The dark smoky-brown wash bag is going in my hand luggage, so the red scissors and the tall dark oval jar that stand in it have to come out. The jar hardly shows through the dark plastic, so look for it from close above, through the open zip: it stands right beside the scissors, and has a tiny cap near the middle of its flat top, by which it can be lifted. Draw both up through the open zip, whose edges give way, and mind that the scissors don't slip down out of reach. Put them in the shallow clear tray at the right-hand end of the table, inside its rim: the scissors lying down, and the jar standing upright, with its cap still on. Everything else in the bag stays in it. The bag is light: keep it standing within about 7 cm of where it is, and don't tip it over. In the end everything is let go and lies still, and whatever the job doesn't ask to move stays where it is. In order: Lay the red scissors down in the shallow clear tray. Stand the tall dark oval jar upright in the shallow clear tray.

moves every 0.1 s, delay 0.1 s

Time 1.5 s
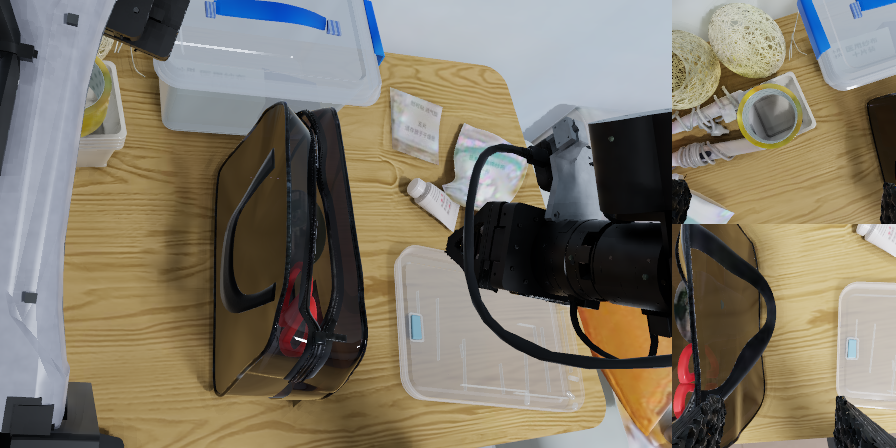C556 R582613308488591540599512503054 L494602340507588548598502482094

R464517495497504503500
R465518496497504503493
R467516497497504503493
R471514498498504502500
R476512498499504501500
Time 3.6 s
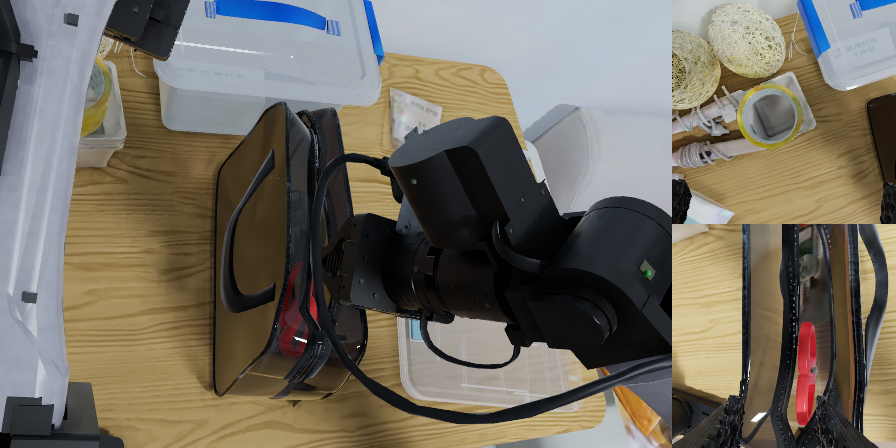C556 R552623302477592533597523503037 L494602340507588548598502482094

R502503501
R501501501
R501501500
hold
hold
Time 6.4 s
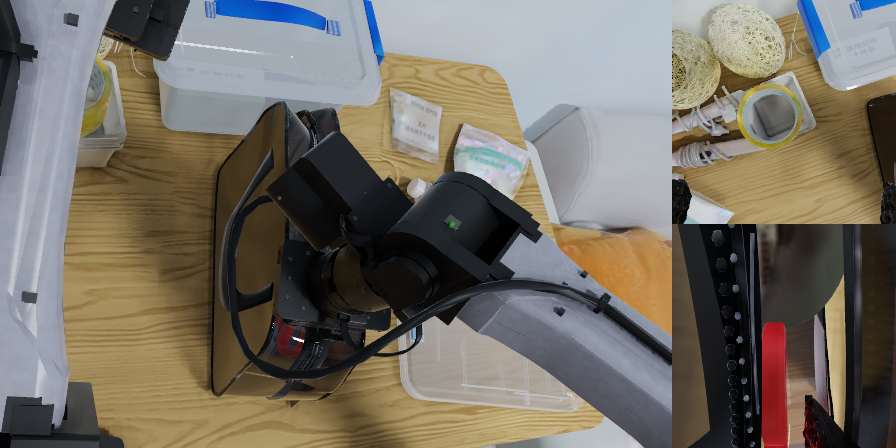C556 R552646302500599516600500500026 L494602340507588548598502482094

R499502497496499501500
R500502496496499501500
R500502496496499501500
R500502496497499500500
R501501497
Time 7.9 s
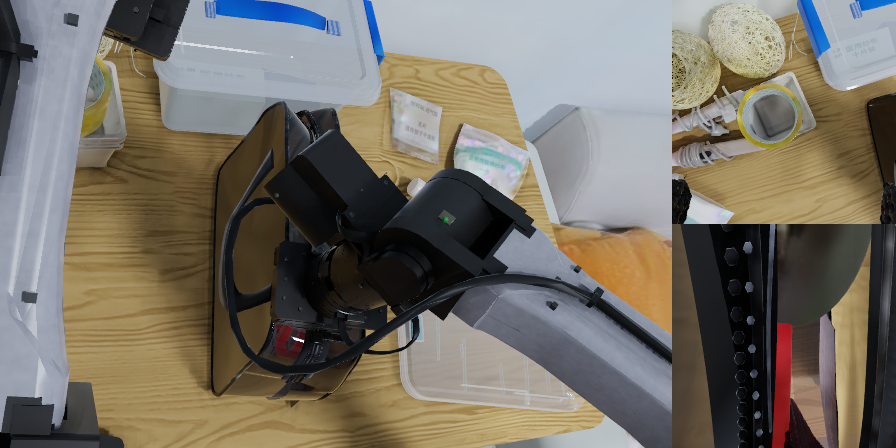C556 R552647301498599513600501501006 L494602340507588548598502482094

hold
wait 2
R500491503
R500483504
R499474508502500501495
R499469510503500502495
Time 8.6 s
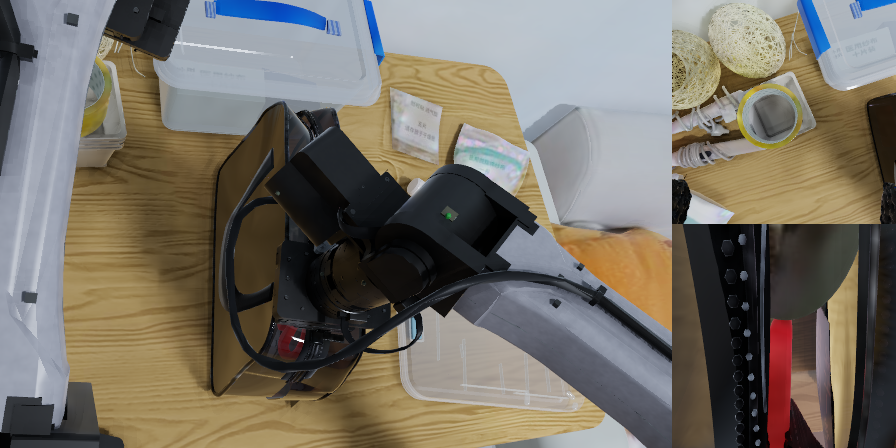C556 R552645301499599512600501501006 L494602340507588548598502482094

R501468512504500501495
R504468512505500500495
R505465511507500501495
R507461510510500501495
R507470508508500501495
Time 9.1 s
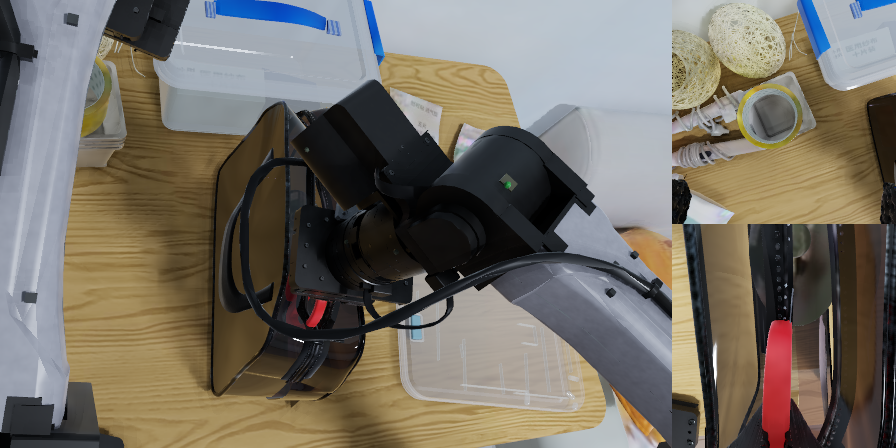C556 R550634304496599516600504501006 L494602340507588548598502482094

R507479506507500501495
R506486504505500501495
R505488504505500501495
R504488505505500501495
R504488505505500502495
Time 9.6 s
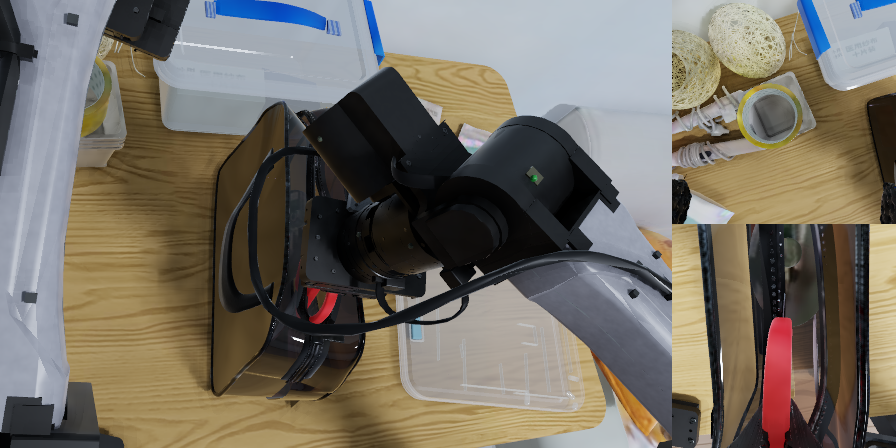C556 R551630305497598519600503501006 L494602340507588548598502482094

R503488504505500502495
R502489504504500502495
R500493503503500502495
R499499502
R499502501
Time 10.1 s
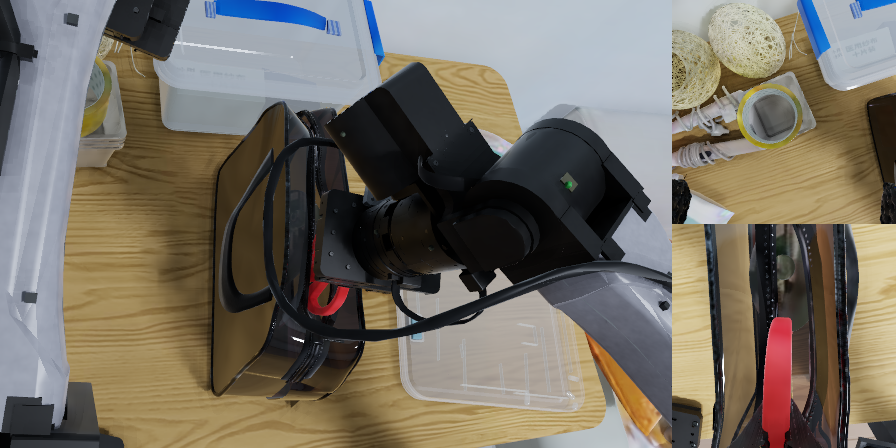C556 R553626306495597523600505501006 L494602340507588548598502482094

R499502500
R499502500
R499502500
R499502500
R499502500
R499502499
R500502499
R500502499
R500502499
R500502500
R500502499
R500502500
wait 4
R503484500505501503495
R508468500510501505495
R514446501516502509495
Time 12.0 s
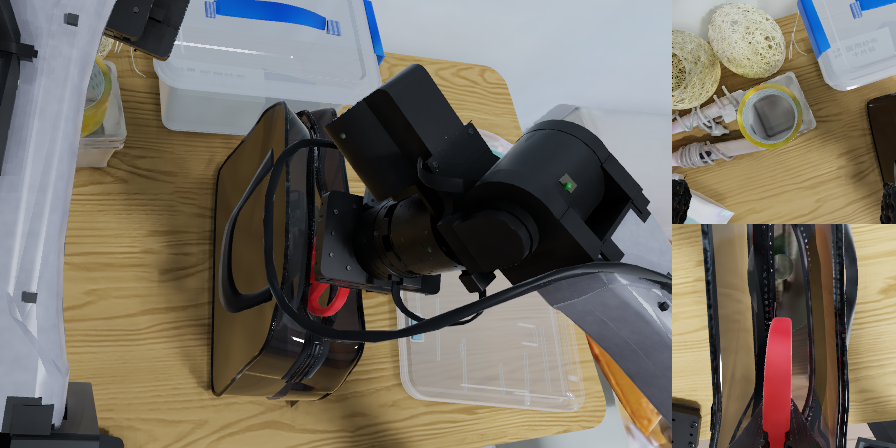C556 R553626306495597523600505501006 L494602340507588548598502482094

R518429502522502511495
R520419505524504512495
R524420507524505511495
R531438507519504503495
R538456507514503496495
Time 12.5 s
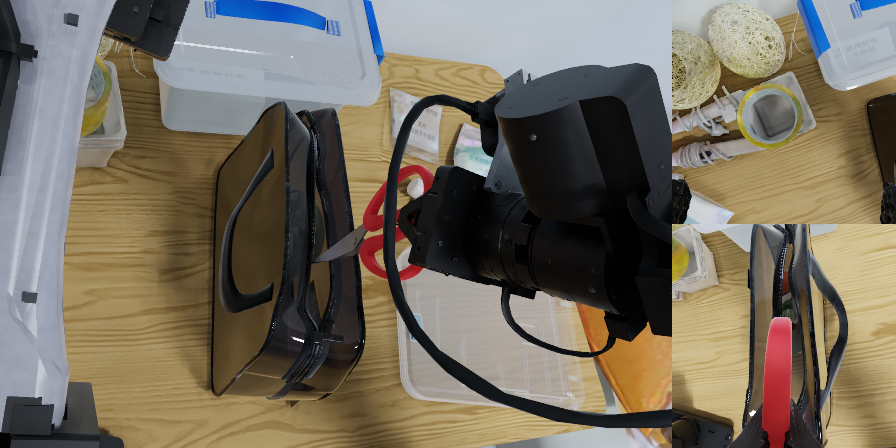C556 R559599306481585550598522501006 L494602340507588548598502482094

R545481505507501487495
R548496502503499481495
R542502499501497481495
R542507497501496480495
R544512497500496478495
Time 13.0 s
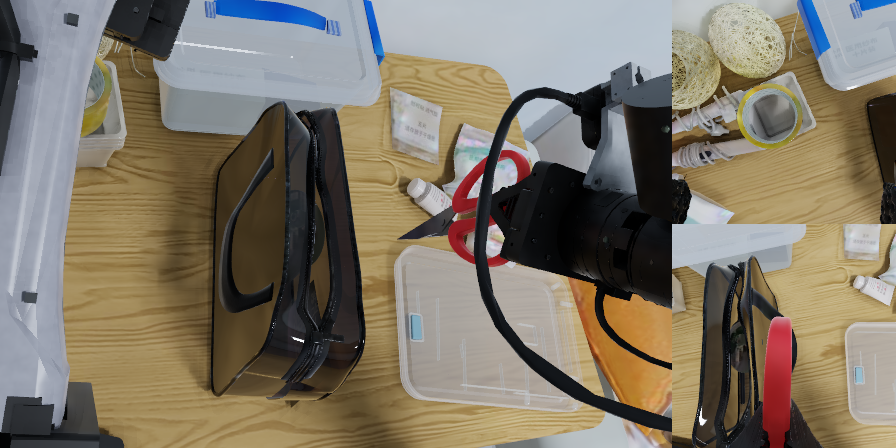C556 R574593308492582557600509500006 L494602340507588548598502482094

R542513498499497479495
R541516499498496477495
R540519500496496475495
R531516500496497480495
R529517501495497479495
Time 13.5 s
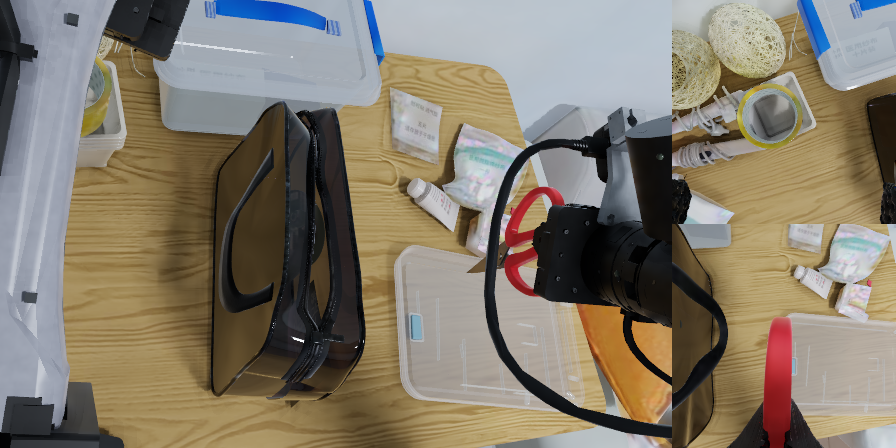C556 R590600306511584553599485503006 L494602340507588548598502482094

R529520501494496477495
R532528500494497474495
R533530502495497474495
R525521504498497480495
R523520507501497481495
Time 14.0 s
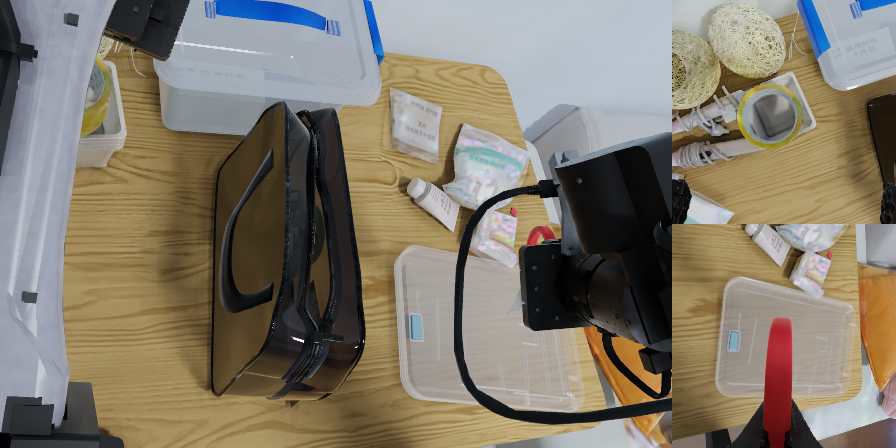C556 R599611305530584545592462509006 L494602340507588548598502482094

R521523508502497481495
R521525507501498481495
R520526509501498481495
R519527510502498480495
R519528509502498481495
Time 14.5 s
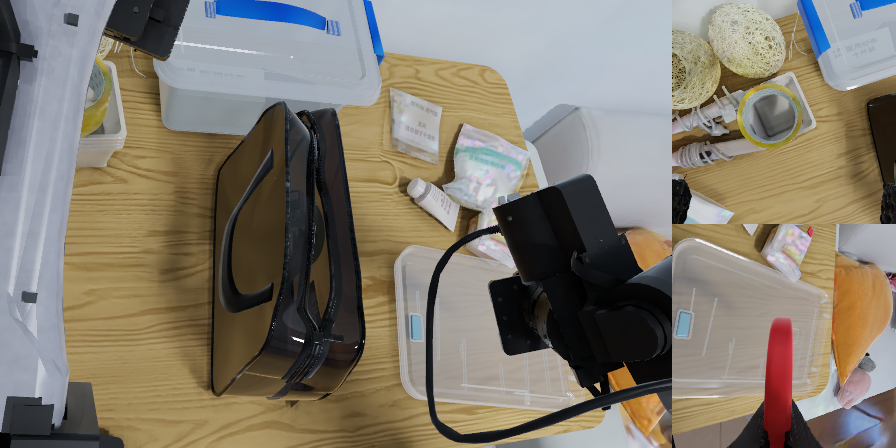C556 R607624304546578542581444516006 L494602340507588548598502482094

R519528509502498480495
R518528510503498480495
R518527510503498480495
R518528510502498480495
R518529510501498479495
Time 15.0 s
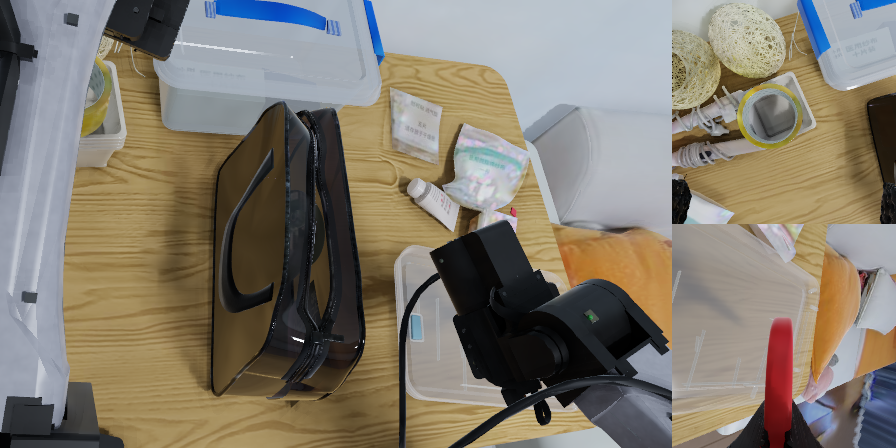C556 R615642304562567540565427521006 L494602340507588548598502482094

R518529510501498479495
R515526510501498481495
R512520510503499484495
R509515510504499487495
R508509509504499489495
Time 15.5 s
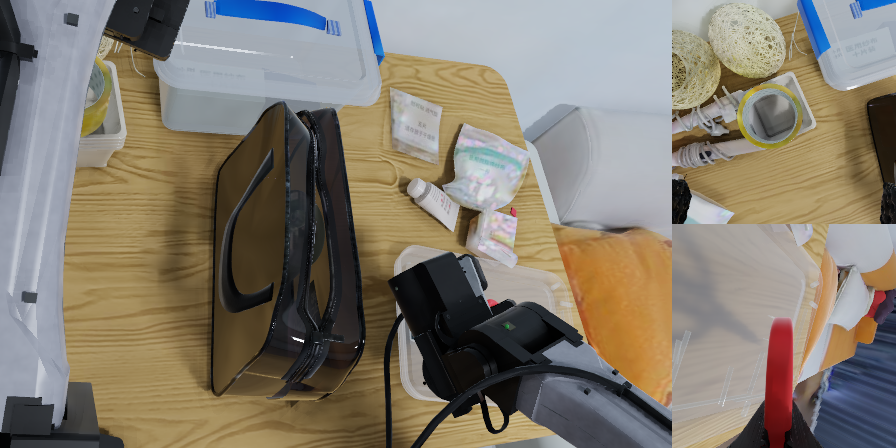C556 R620656304573556540549417526006 L494602340507588548598502482094

R506507507503500492495
R504506506502500493495
R504506504501500494495
R504506502501500494495
R504505501501500495495
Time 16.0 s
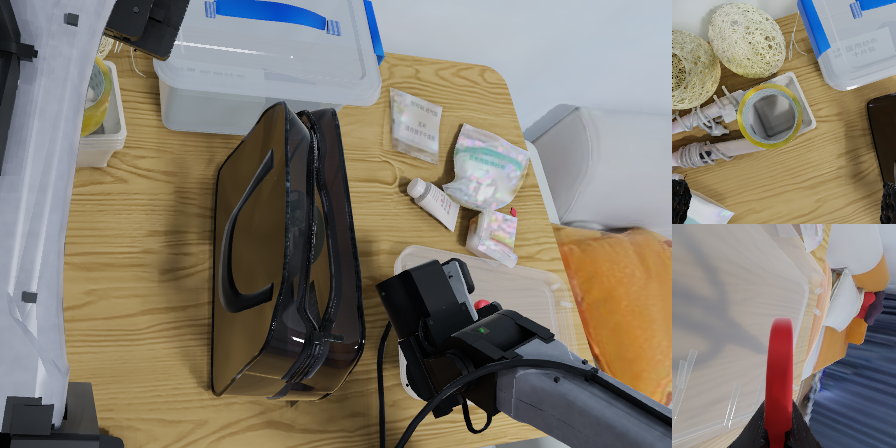C556 R621660306575552542546415524006 L494602340507588548598502482094

R504506501500500495495
R504506501500500494495
R504504501500501495495
R504503500499501496495
R503502500499501497495
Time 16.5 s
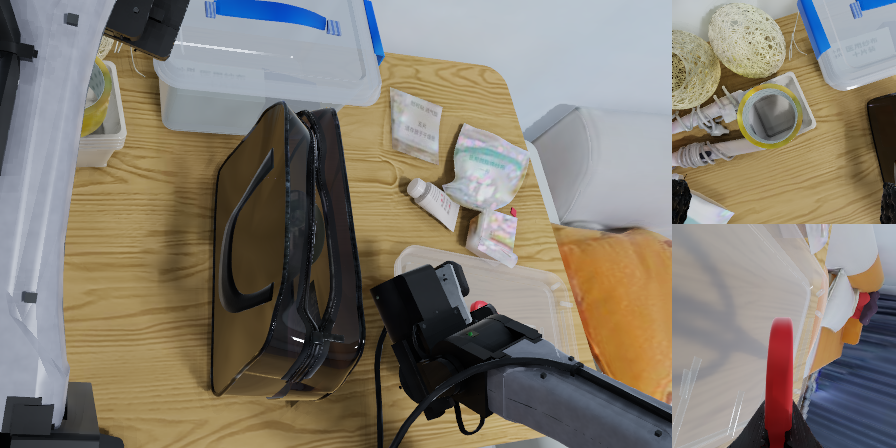C556 R621663307576550542544413523006 L494602340507588548598502482094

R503502499499501497495
R503502498499500497495
R503502498499500497495
R502501498
hold
